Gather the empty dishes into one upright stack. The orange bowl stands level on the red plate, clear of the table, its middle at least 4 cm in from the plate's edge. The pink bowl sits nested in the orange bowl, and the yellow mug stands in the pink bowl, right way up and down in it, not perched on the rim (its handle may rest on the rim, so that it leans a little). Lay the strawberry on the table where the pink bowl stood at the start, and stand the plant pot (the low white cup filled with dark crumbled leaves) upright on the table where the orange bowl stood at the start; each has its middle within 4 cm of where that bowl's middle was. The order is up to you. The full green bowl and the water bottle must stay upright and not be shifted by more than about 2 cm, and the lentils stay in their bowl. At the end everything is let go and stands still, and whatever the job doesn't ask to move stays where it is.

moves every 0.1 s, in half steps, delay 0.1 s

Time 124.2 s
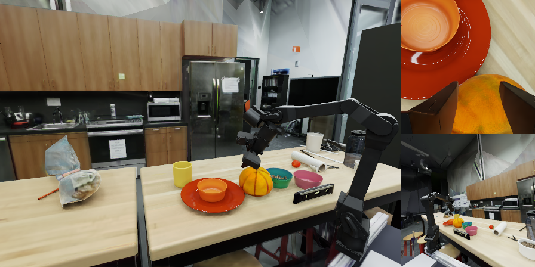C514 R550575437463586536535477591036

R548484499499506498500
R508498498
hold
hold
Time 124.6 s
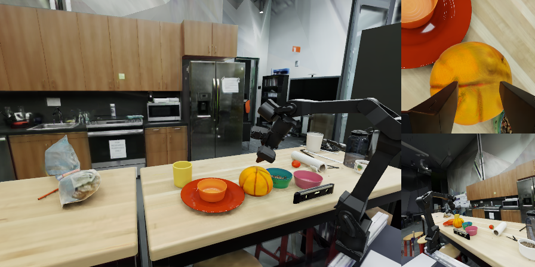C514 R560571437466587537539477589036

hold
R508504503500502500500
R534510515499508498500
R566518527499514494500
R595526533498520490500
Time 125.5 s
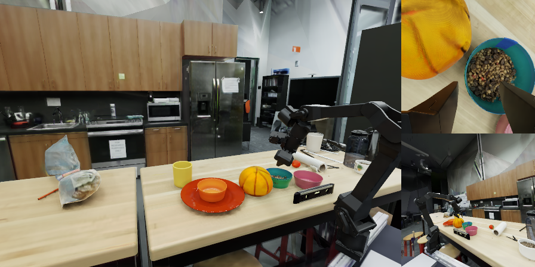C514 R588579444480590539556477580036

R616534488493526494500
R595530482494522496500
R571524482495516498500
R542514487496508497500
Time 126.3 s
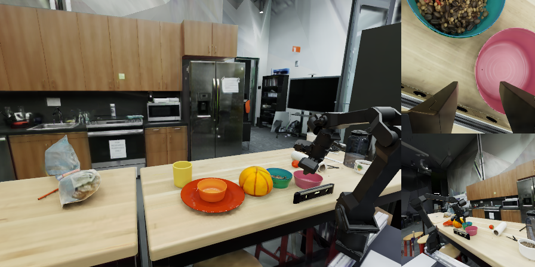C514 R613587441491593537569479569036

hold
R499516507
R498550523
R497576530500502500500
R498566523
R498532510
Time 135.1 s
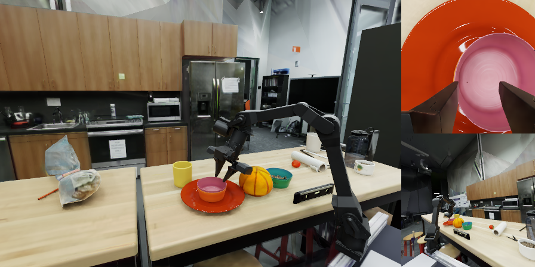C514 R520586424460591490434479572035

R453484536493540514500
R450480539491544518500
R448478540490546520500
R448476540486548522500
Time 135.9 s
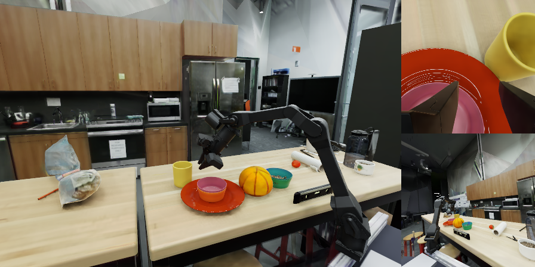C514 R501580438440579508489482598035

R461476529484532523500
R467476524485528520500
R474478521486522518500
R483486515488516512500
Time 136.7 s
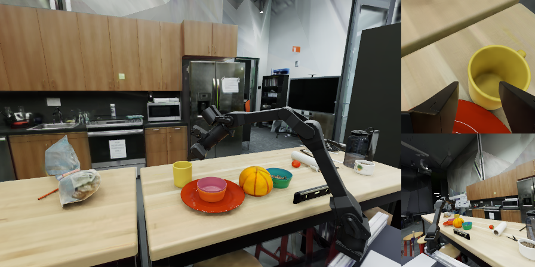C514 R490573447429568518523498597035

hold
hold
hold
R480514505
R442554512500498500500
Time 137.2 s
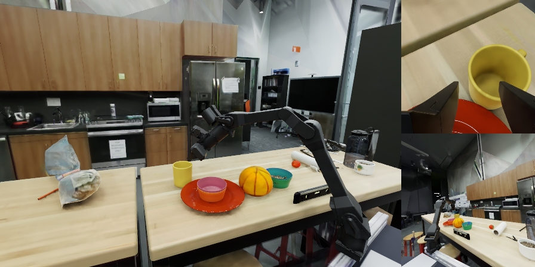C514 R490573447429568518523498597035

R413588517
R425584511
R464542504
R492508502
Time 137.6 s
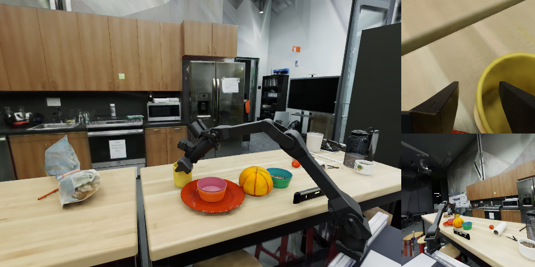C514 R476588448429568517522498598035

hold
hold
hold
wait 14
R500498500501498502465
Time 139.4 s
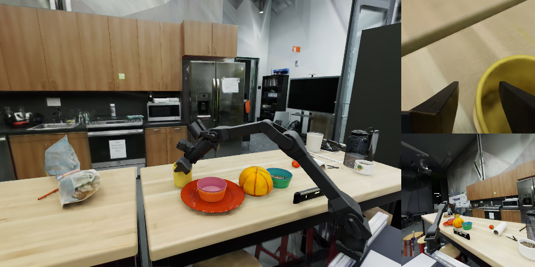C514 R476588449429568518522498598035

R500498500500498500465
R501500502500500500481
R499500498500500500493
R500500500500500500493
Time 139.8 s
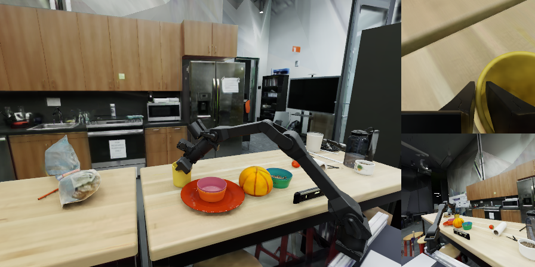C514 R476588449429568518522498598008

R501502502500500500493
hold
hold
hold
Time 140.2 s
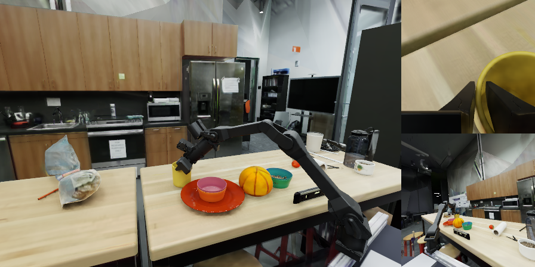C514 R476588449429568518522498598008

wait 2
R499480498
R499438498
R501402497
R505410496
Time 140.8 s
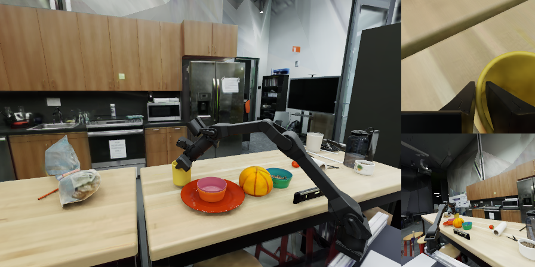C514 R476582449430569517522499598007

R503452496
R501486497
hold
hold
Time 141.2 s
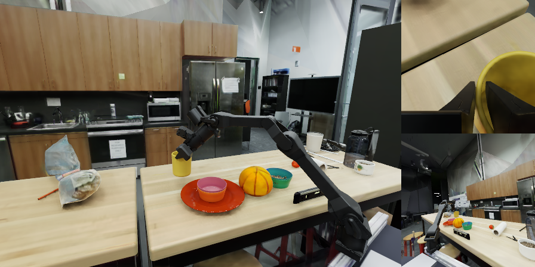C514 R476574448429569517522498598007

R498492501
R498492501
R500494500
R500496500
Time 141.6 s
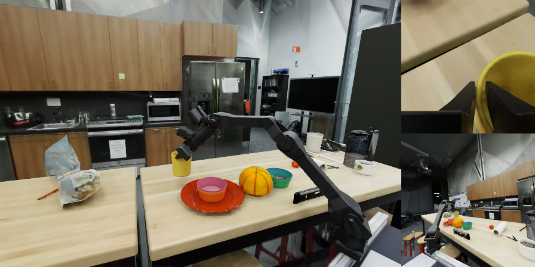C514 R476574448429568517522498598007

hold
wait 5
R501498497
R508492489
R517484481499502498493
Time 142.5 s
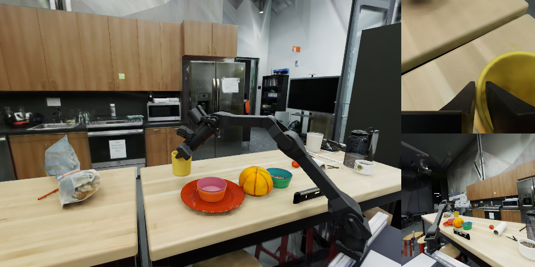C514 R477573448429568517522498598007

R528478469500504500493
R537474461500506500493
R545478455500506500493
R551478449500506500493
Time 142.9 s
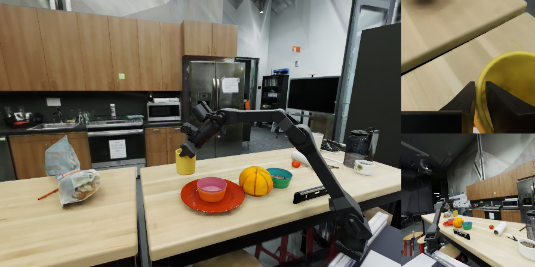C514 R483568441430568519525498597007

R559482446500506500493
R563488446500508500493
R565496450502508499493
R564500452502506499493
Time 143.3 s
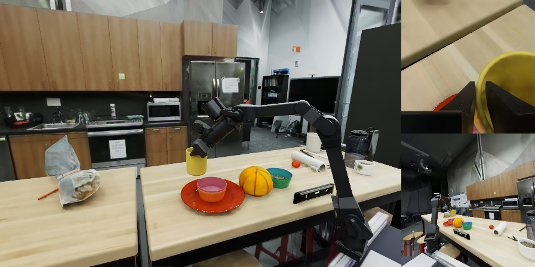C514 R495564431431568523529497596007

R559504457500506500493
R550506465
R537508476500504500493
R522506485
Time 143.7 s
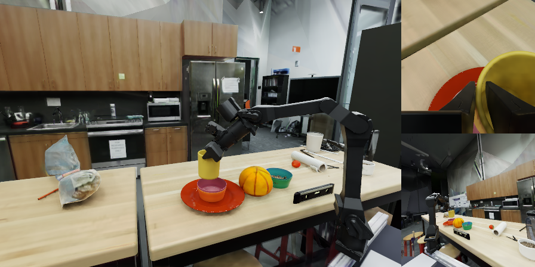C514 R506564423431568526533497594007

R509502496
hold
hold
hold
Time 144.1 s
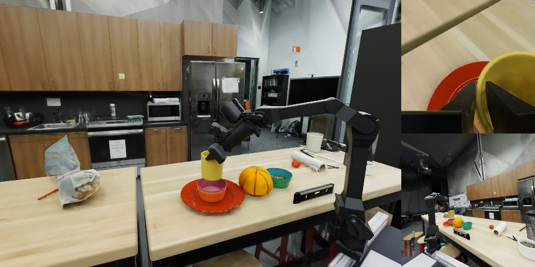C514 R508565422432568527534497594007

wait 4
R499520498
R498568496
R503602492
R507592492
R505542496
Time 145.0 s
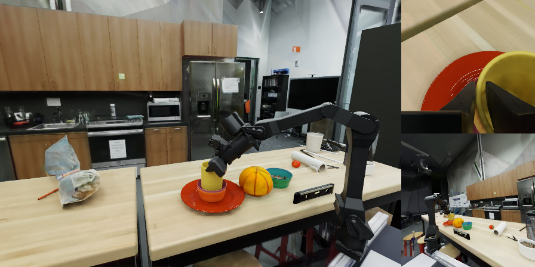C514 R508578420432568526533497594007

R502508499
R500496500
hold
hold
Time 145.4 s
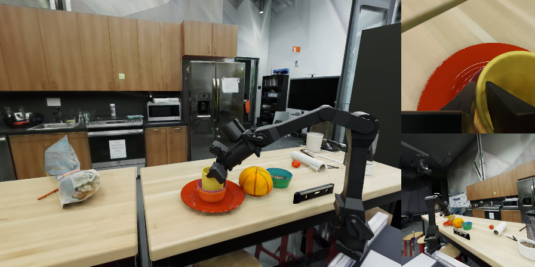C514 R509581420432568527533497594007

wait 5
R500502500
R500510500
R501506502500500500540
R500502500500500500540
R500488500500500500540
R502482499499500498533
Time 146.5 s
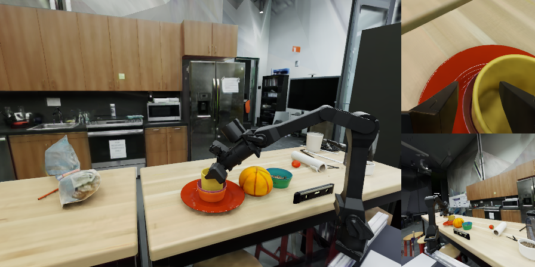C514 R508581420431567527534497594045

R500474500499500498514
R502474499499500498507
R502474499
R502476499
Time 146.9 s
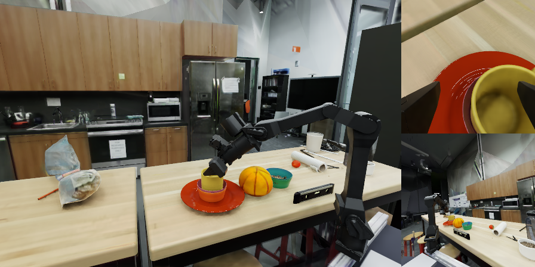C514 R508575420431567527534497594068

R500474500
R502482499
R502494499
hold
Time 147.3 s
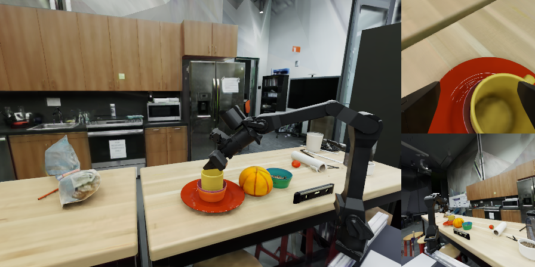C514 R508570420431567527533497594068

R502506499
R502506499
R502506499
R500504500
R500504500
hold
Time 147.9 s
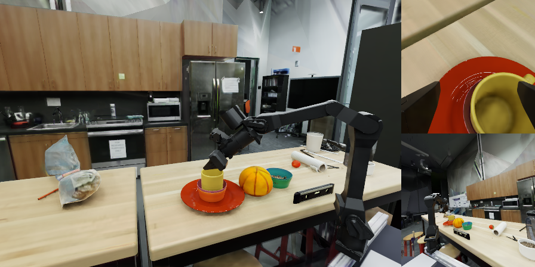C514 R508570420431567527533497594068

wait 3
R502502510500502500500
R510502535497512499500
R526508574493524494500
R543512610489536492500
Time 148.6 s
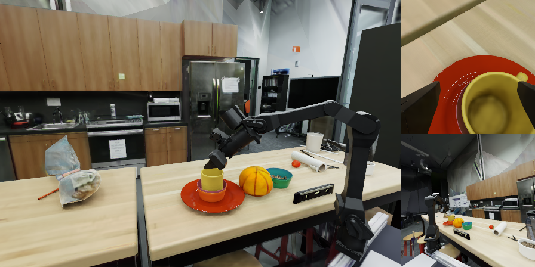C514 R510571425433569529538497592068

R565516642486548489500
R589520661484558490500
R618522672481564489500
R648526674480570490500
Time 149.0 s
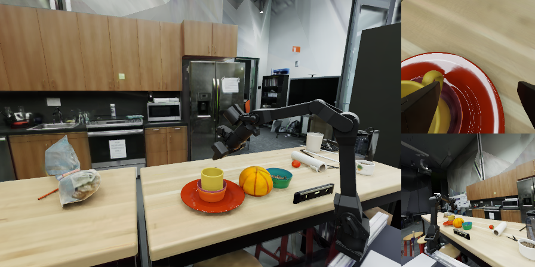C514 R524574454452576543568502574068

R675530665478574491500
R697532651477576493500
R717534632477576493500
R728534605478576495500
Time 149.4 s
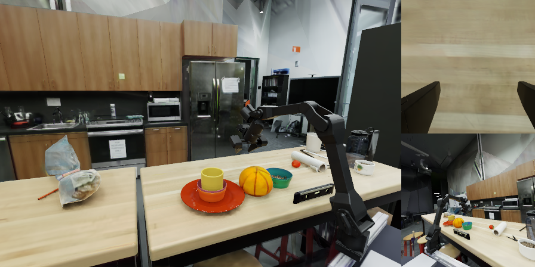C514 R561581487481586548595504530068

R731534577479574497500
R720532549479568499500
R704528525482560500500
R678526507484554499500
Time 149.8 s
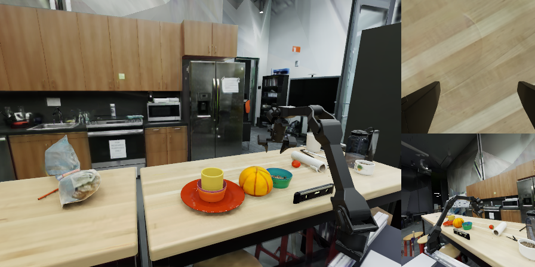C514 R606587501506593537598502479068

R644522496488544499500
R607516492491532500500
R561510493494518501500
R525504497498506501500
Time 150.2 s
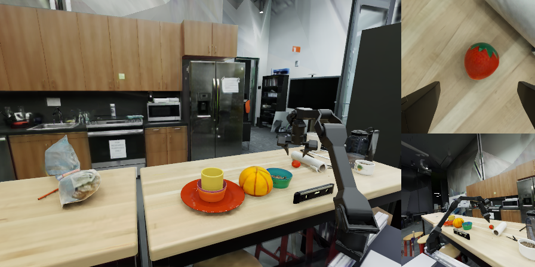C514 R633591501516595527588499453068

hold
hold
hold
hold
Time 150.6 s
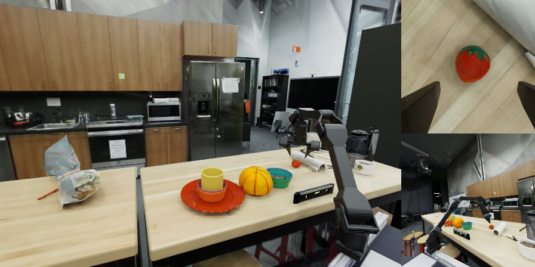C514 R634592500516595526588499452068

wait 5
R504530514
R515584537
R516604539
R508564521
R503516505
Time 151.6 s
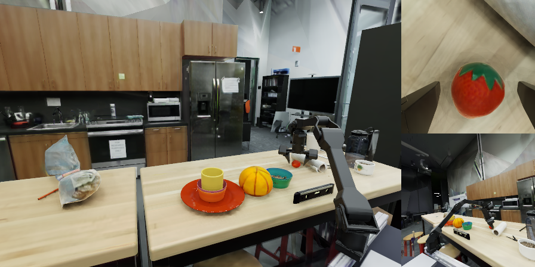C514 R636606505516595526587498452068

R501494502
hold
hold
hold
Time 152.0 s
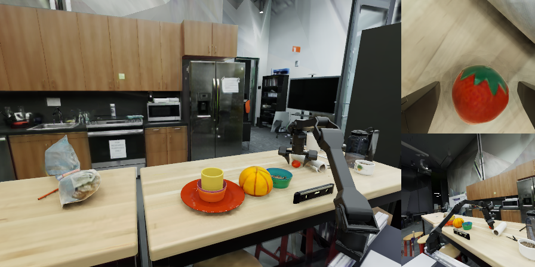C514 R636607506516595526588499452068

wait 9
R498500501500500500464
R498500501500500500464
R501502497500500500478
R500500500500500500493
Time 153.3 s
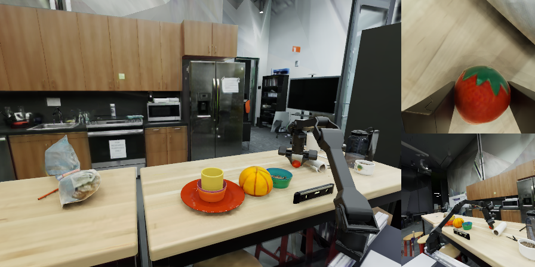C514 R636606506516595526588499452040

R500500500500500500494
R500500500500500500494
R500500500500500500504
R500500500
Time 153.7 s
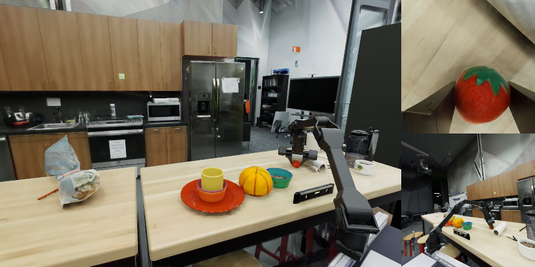C514 R636606506516595526588499452039

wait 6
R497494493500496500500
R492478473500484500500
R485460450498470501500
R479448432500462500500
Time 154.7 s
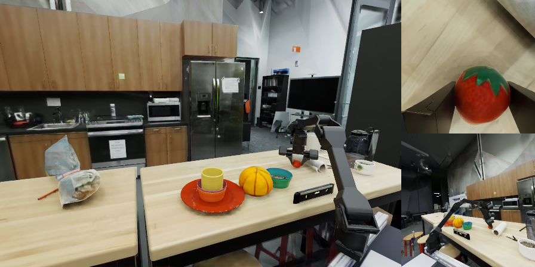C514 R636605503514595526589499455039

R477454423500460500500
R478464429502464499500
R487478453502476499500
R496488482502490499500
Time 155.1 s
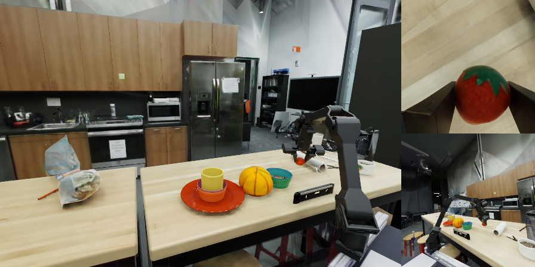C514 R631595488505595529599500483039

R500498496
hold
hold
hold
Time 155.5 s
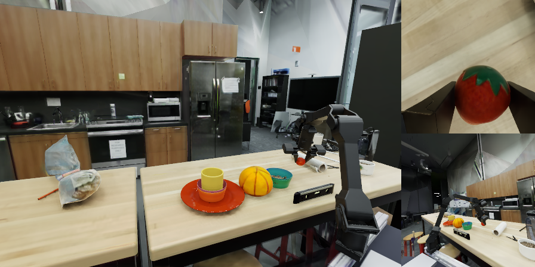C514 R631595487505595530599500485039

hold
R500498496500496500500
R495504476500486500500
R490510451498474501500
R485518430498462501500
R481520418498454501500
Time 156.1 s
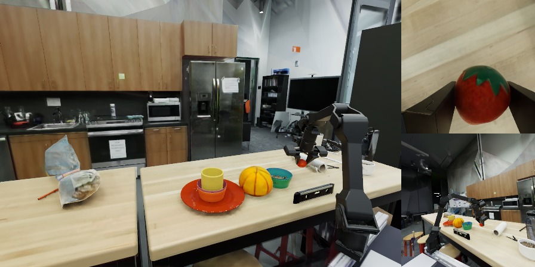C514 R629596480501596530600500497039

R477526409500452500500
R475530410500452500500
R479530417503458501500
R480524434503466501500
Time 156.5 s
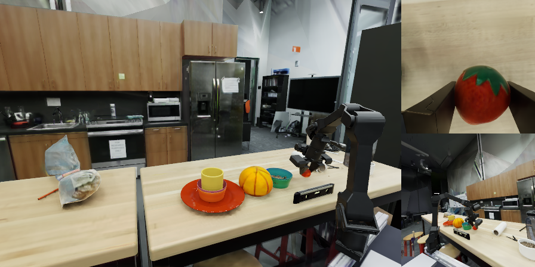C514 R625601463490595528596501529039

R487516458503480501500
R494506483503492501500
hold
hold
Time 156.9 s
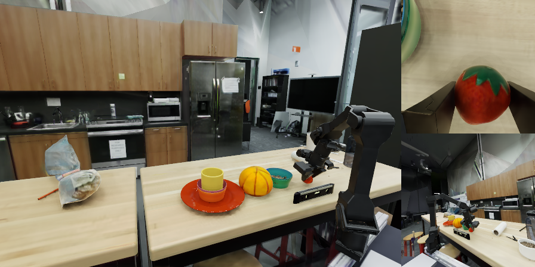C514 R623603455486595528591502541039

hold
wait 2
R500508500
R500518500
R500516500
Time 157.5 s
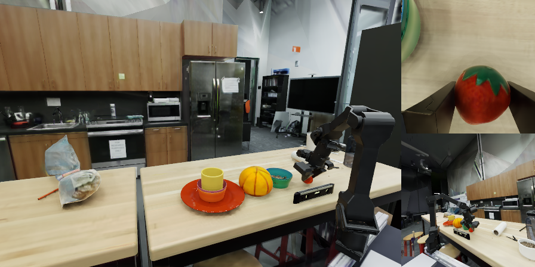C514 R623604455485595529591502541039

R500512500
R500504500499500498540
R500502500500500500540
R501500502500500500535
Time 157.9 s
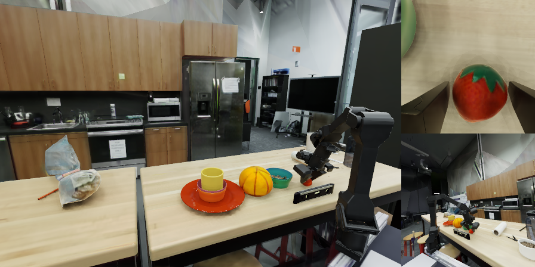C514 R623606455486595528591501541062

R500500500500500500514
hold
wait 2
R500486500
R500476500
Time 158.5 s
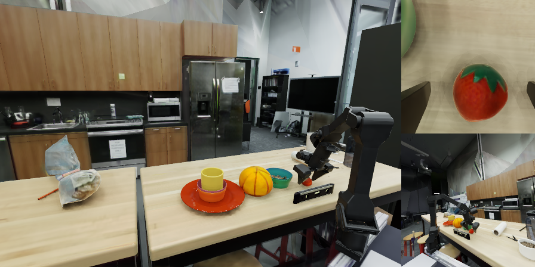C514 R623606455486595528591502541085

R501468502
R500470500
R500474500
R500476500
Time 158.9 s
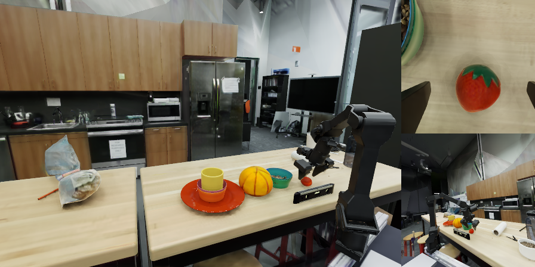C514 R623600455486595528591502541085

R500472500
R500470500
R500470500
R500474500
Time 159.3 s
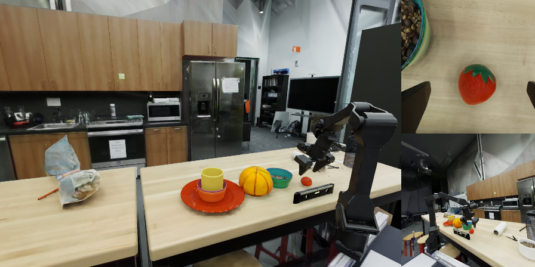C514 R623595455486595528591502541085

R500486500
hold
hold
hold
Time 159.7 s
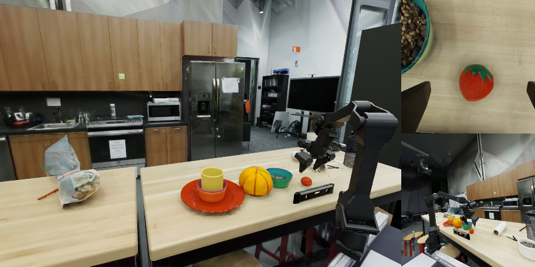C514 R623592455486595528591501541085

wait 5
R517500517503508501500
R567494553512530501500
R639486594524556500500
R709482610532576498500
R762480598539586497500
